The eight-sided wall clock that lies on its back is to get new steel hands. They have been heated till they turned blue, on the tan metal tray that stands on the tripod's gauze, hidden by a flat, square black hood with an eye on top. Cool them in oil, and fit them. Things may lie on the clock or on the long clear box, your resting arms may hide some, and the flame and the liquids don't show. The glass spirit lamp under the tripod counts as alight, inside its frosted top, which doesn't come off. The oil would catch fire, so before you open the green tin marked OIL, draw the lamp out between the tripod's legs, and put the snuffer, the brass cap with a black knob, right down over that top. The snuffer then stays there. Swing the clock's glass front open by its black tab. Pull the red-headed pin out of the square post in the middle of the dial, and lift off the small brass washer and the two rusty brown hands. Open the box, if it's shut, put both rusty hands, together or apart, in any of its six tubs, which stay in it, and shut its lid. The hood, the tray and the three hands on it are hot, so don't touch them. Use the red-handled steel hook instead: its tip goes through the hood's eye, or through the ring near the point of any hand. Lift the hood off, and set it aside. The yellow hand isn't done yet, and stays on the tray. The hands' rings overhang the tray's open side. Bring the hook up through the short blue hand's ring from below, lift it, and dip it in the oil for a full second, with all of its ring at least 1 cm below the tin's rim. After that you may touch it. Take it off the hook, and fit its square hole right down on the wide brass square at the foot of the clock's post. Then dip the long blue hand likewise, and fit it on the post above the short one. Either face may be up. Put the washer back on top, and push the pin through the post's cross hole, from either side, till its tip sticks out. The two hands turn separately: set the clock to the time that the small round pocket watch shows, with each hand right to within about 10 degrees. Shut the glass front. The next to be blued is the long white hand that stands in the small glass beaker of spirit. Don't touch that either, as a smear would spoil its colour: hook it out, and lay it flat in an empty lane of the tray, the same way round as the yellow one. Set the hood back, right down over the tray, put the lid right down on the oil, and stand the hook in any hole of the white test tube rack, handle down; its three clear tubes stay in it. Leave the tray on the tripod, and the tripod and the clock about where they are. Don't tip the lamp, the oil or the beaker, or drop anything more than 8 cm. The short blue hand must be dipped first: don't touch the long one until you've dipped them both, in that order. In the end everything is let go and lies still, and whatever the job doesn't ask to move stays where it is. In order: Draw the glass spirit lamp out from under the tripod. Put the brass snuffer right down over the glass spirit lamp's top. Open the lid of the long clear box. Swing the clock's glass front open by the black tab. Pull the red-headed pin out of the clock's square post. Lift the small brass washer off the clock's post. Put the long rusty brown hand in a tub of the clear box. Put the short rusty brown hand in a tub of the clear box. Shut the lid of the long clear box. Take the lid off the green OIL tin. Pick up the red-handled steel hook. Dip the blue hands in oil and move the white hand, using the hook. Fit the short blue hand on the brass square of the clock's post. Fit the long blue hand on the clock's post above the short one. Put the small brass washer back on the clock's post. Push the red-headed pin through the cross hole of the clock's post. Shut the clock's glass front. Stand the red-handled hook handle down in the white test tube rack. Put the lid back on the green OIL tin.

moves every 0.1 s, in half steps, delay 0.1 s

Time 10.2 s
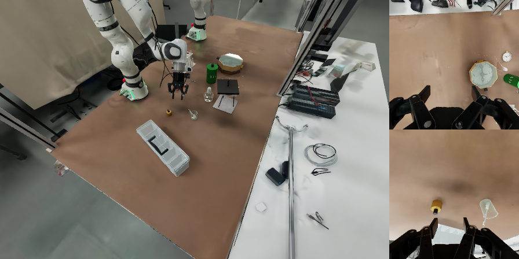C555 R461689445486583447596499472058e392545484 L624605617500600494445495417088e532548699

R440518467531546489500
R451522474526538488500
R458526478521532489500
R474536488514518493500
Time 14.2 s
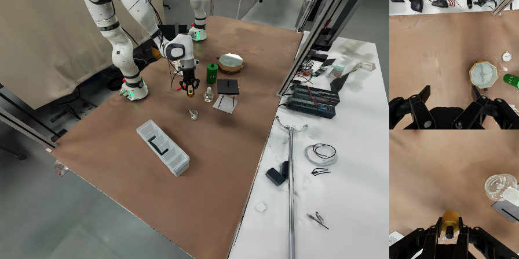C555 R493684458510594467596500528038e397546484 L624605617500600494445495417088e532548699

R600462553501446502490
R598460555500446500490
R590468546502452500490
R582474545502456500490
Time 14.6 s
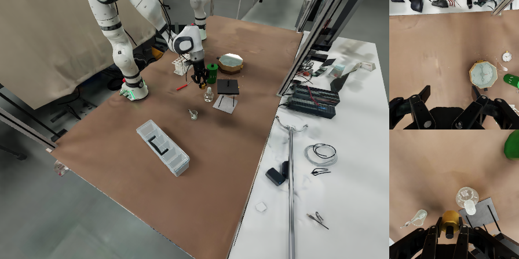C555 R513675469522594473577500563038e404547486 L624605617500600494445495417088e532548699

R555506530501472502490
R527534517502488500490
R505532505
R503506503
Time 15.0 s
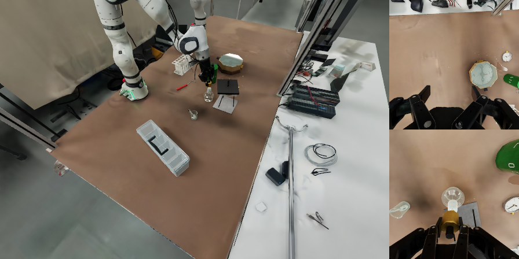C555 R521680473525594477568500573038e410549488 L624605617500600494445495417088e532548699

R500490500
R498494501
hold
hold
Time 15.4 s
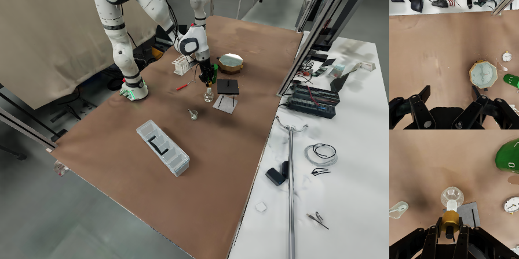C555 R521679473525594477568500573038e411549489 L624605617500600494445495417088e532548699

hold
R504508501498498500490
R509516498
R509514496
R507504496
R502504499
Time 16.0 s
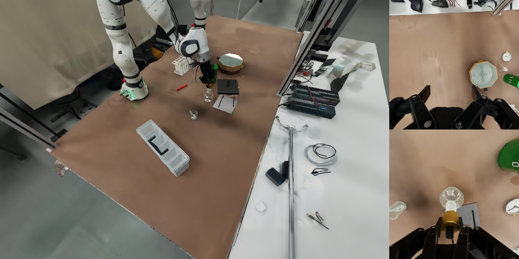C555 R522681473525594476568500574038e413550489 L624605617500600494445495417088e532548699

R498516500
R500528500
R502530499
R502530499
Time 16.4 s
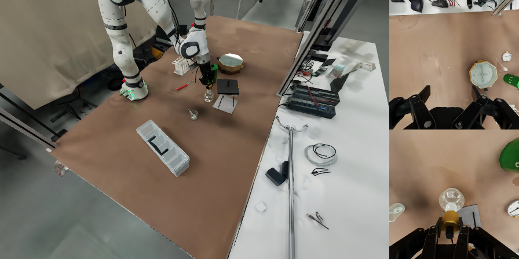C555 R522686473525594477568500574038e416551490 L624605617500600494445495417088e532548699

R502530499
R502526499
R502518499
R502508499
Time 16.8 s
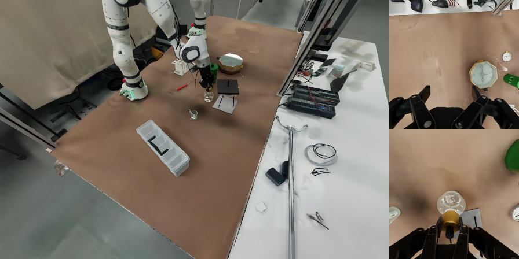C555 R522690473525594477568500574038e419552491 L624605617500600494445495417088e532548699

R500508500
R500506500500500500520
R500506500500500500520
R500506500500500500520
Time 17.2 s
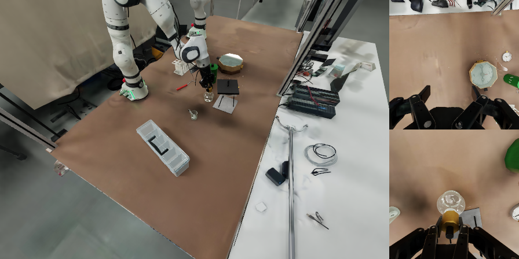C555 R522690473525594476568500574045e420553491 L624605617500600494445495417088e532548699

R500504500500500500513
hold
hold
hold
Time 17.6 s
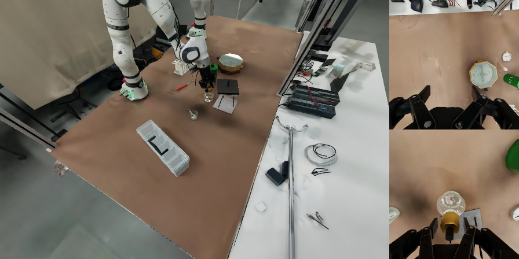C555 R522691473525594477568500574058e418552490 L624605617500600494445495417088e532548699

R493474504
R485448511
R469430492502518499526
R458438471504534499526
R456454444507548498523
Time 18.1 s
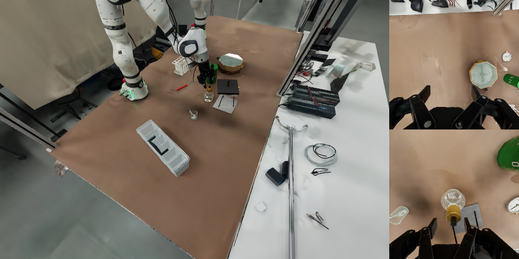C555 R517679470523594475577498564070e409548488 L624605617500600494445495417088e532548699

R454460433509558496513
R452464425509560496500
R451466429509560496500
R453472431509562496500
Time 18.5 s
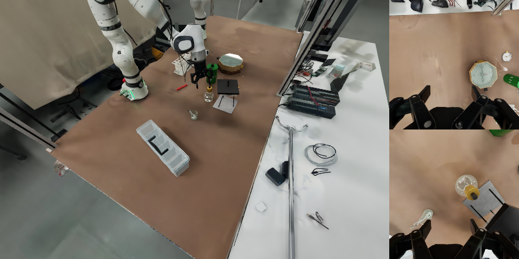C555 R507671455515595472597492523083e399546483 L624605617500600494445495417088e532548699

R453474429509562496500
R454478427507562496500
R453480429508560494500
R453484429508560494500
